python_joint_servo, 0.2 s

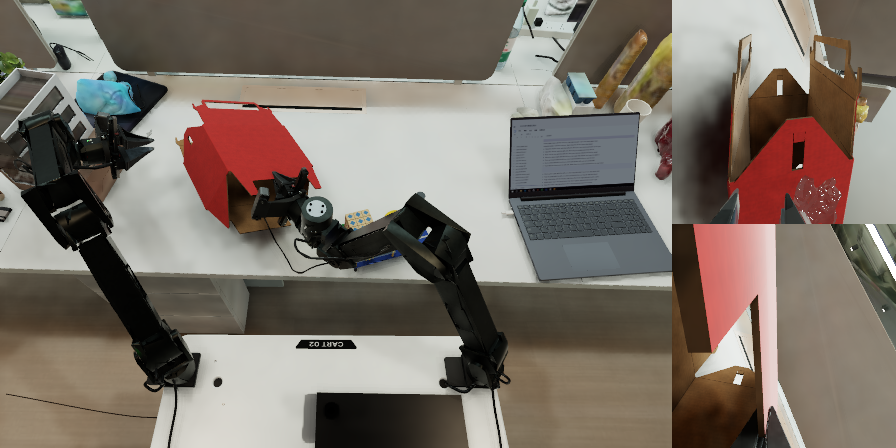R joints 53 126 65 63 20 -66, 397 129 149, 83 55 3, 22 -38 90, 3. L joints 34 138 128 -80 69 1, 479 437 156, 51 -77 -37, 21 -31 93, 22. Camera -177 4 869, 53 -1 -85, 0 -100 2
right.servo_j([0.933, 2.193, 1.141, 1.105, 0.349, -1.149])
right.gripper.move(0.003)
left.servo_j([0.601, 2.417, 2.242, -1.388, 1.201, 0.022])
left.gripper.move(0.022)

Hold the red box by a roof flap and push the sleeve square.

right.servo_j([0.969, 2.230, 1.164, 1.153, 0.347, -1.364])
right.gripper.move(0.000)
